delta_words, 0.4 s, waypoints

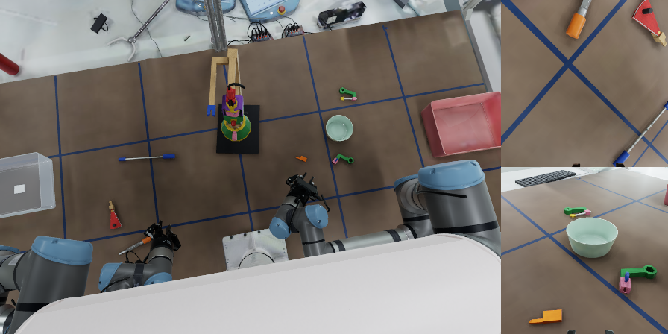R 228 1244 183, 44 60 66, 84 -2 -54, 29. L -330 1159 -13, -21 81 55, -73 -50 47, 34. Camera 1347, -1 98 18, 100 1 0

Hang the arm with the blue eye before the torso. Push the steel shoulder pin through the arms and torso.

R right 93 down 53 away 30 tipaway 5 cw 6 tipright 2 open 1 L left 48 down 90 near 83 tipnear 15 cw 10 tipleft 21 close 1
